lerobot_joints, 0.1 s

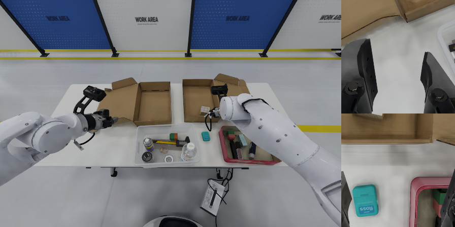R joints -27 -61 27 -74 -36 38 62, 604 -208 132, 53 -6 -85, 0 -100 7, 82. L joints 14 -19 -7 -107 7 14 -34, 520 281 221, 66 -25 -71, -36 -93 0, 40. Camera 214 24 682, 58 2 -82, 1 -100 -1
{"right_j1.pos": -26.5, "right_j2.pos": -60.8, "right_j3.pos": 27.1, "right_j4.pos": -73.7, "right_j5.pos": -36.4, "right_j6.pos": 38.1, "right_j7.pos": 62.2, "right_grip.pos": 69, "left_j1.pos": 14.4, "left_j2.pos": -19.0, "left_j3.pos": -7.2, "left_j4.pos": -106.6, "left_j5.pos": 7.2, "left_j6.pos": 14.1, "left_j7.pos": -34.1, "left_grip.pos": 33}

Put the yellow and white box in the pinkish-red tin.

{"right_j1.pos": -25.9, "right_j2.pos": -64.2, "right_j3.pos": 28.1, "right_j4.pos": -67.7, "right_j5.pos": -36.0, "right_j6.pos": 35.6, "right_j7.pos": 58.7, "right_grip.pos": 70, "left_j1.pos": 14.4, "left_j2.pos": -19.0, "left_j3.pos": -7.2, "left_j4.pos": -106.6, "left_j5.pos": 7.2, "left_j6.pos": 14.1, "left_j7.pos": -34.1, "left_grip.pos": 34}
